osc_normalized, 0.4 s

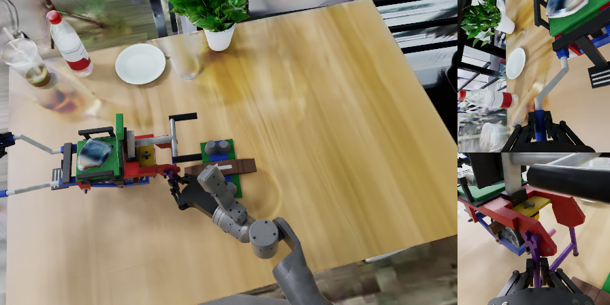R 408 182 94, 51 84 -19, 84 -53 -9, 10. L 434 539 187, 67 -56 -48, -67 -20 -71, 13. Camera 123 25 878, 43 4 -90, 10 -100 0

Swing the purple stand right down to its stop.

[-0.011, 0.051, 0.001, 0.330, 0.078, 0.003, 1.00, 0.000, -0.006, 0.001, 0.000, 0.000, 0.000, 1.00]
